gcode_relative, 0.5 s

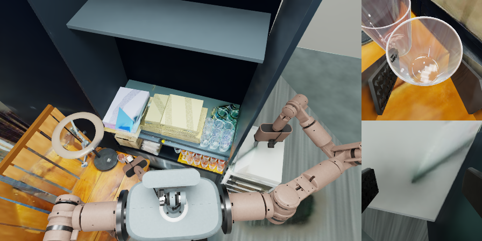R 346 -493 393, -1 2 -100, 6 100 2, 82. L 439 303 46, 58 40 -70, 57 -82 0, 48. Camera -127 -18 1483, 51 -3 -86, -6 -100 0

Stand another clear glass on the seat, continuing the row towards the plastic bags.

T2 G91 G1 X-0.1 Y-0.5 Z-0.5 A0.0 B-0.1 C-0.2 S64.5
